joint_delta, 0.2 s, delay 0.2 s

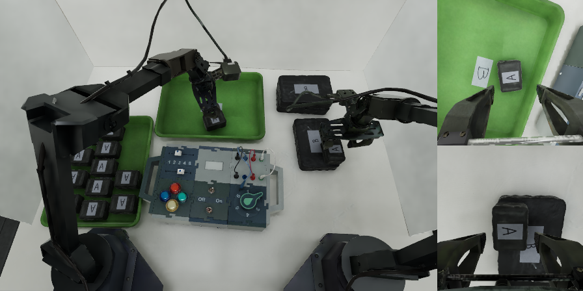R joints -6 10 36 -3 43 -5, 321 -328 89, 0 0 -100, -4 100 0, 66. L joints -25 34 -9 -14 59 56, 446 40 110, 0 -24 -97, -97 -25 6, 66. Camera -3 0 746, 44 3 -90, 1 -100 -2

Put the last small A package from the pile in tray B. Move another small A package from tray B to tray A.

R499526514496467504501 L449591423650547325501
